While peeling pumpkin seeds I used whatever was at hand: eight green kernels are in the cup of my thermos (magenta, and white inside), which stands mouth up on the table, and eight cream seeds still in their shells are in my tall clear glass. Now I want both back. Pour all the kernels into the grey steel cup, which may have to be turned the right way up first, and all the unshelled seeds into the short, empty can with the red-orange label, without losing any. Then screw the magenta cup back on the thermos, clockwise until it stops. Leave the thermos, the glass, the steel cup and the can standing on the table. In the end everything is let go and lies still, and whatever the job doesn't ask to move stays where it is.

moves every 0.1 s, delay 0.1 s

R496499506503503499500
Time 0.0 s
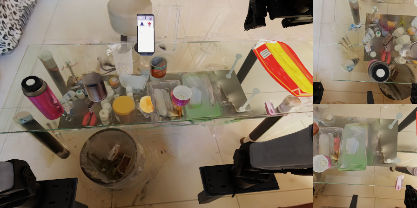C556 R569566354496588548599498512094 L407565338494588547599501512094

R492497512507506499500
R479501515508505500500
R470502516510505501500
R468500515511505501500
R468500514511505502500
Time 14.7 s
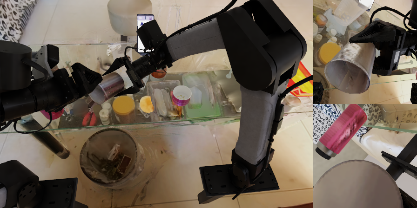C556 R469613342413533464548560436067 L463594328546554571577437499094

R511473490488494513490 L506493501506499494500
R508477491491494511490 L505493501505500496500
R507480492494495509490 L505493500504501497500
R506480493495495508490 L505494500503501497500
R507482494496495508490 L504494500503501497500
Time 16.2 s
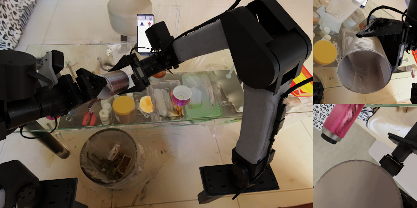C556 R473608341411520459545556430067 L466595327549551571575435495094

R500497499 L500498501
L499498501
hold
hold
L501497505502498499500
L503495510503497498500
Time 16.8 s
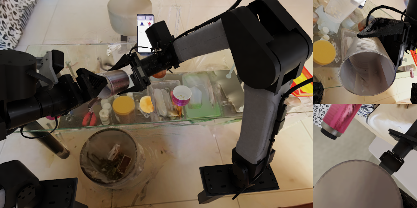C556 R473607340411519458545556430067 L466595327549551571575434495094

L506497513504497497500
L509500514504498498500
L512508514502500499500
L513513514500501500500
L511514514
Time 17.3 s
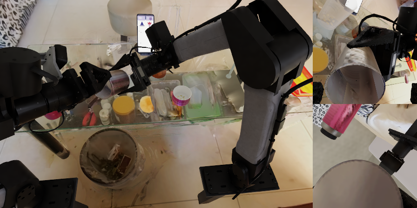C556 R473607340411519458545555430067 L469594331550546574573432494094

L510512513
L508508509
L506509508
L505509507
L505512506499501501500
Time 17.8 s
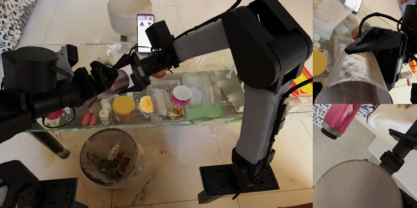C556 R473607341411519458545556430067 L472597336550546574573432494094

L504511505
L502512503498501502500
L500514501497501503500
L499515500496500504500
L499514499497500503500
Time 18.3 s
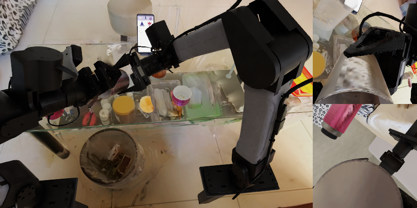C556 R473607341411519458545556430067 L473598337549547573573432494094

L499512499497501503500
L498511499497501503500
L499511499497501503500
L499511499497501503500
L499510499498501503500
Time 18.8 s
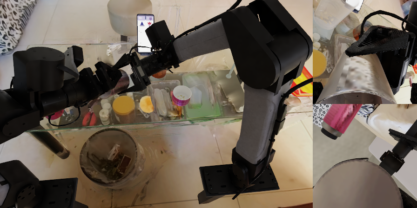C556 R473607341411519458545556430067 L473600337549548573574433495094

L499508498
L499506498
L499504499
L500502499
hold
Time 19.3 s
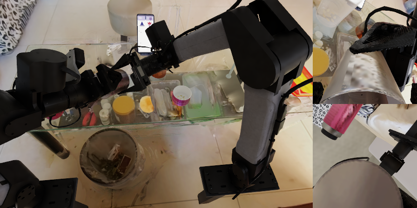C556 R473607341411519458545556430067 L473601337549549572575434495094

hold
hold
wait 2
L500501499499500500460
L500501500499500500460
L500501500499500500460
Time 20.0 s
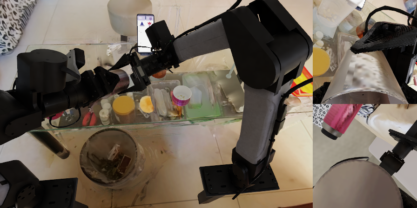C556 R473607341411519458545556430067 L472602337548550572575434496070

L501499500500500499460
L501499499500500499460
L501499499500500499460
R500500501501500500528
R500500501501500500528
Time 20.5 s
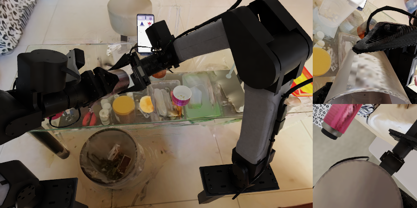C556 R473607341411519458545556430070 L472602337548550572575434496070

R500500500501500500524
R501502499 L500498501
R501503499 L500497502
R501503499 L500497502
R513505493495499497500 L500497502
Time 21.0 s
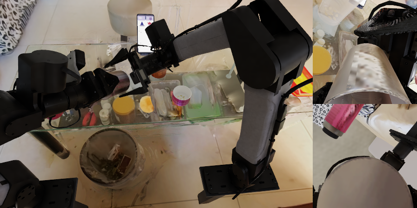C556 R473607341411519458545557431094 L473602336548551571576435496070

R524507487491497496500 L500497502
R535504497494498495500 L500497502
R541498508499499496500 L500497502
R533499507499499497500 L500497502
R523512506503499496500 L498507499495502504490
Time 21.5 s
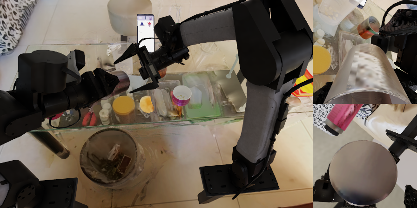C556 R483602346411523460545561434094 L473602336548551571575434496070

R513521507508499495500 L497516496490504508490
R506521515515500495500 L493521499483504512490
R502520522520501495500 L489518503480504515490
R501520525523502495500 L486511509480503516490
R499517528527503496500 L484511508479504516490
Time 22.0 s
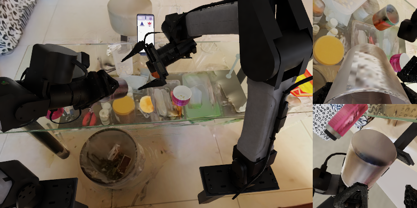C556 R486607348414535464550568446094 L470609339541568560582444507070

R499514528529503496500 L481513507478504517490
R499512526531503496500 L479515505477504517490
R499512523531503495500 L476515504476504518490
R498513522531503494500 L474515504476504519490
R497513523531503494500 L472515503475503519490
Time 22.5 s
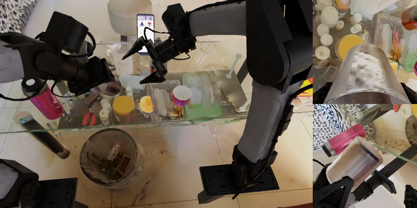C556 R487610357415550481553579469094 L464613347526587542591463520070

R495512522532503495500 L470515501474503519490
R494510522532503495500 L469515499473504519490
R494508523533503495500 L466515498472504519490
R493506525534503495500 L467515499473504518490
R493504525534503495500 L467514500474503518490
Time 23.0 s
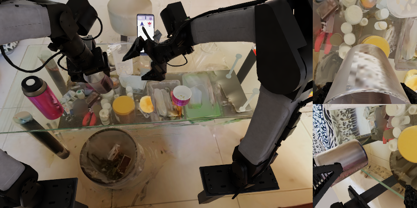C556 R486613362420559502559580496094 L457618357511598518595484525070

R493503525534503495500 L473517502480503514490
R494502525535504495500 L479520504485502511490
R494500525535504495500 L484518494488501507490
R494499526536504495500 L489514489490501504490
R493497527536505496500 L490507487492501503490
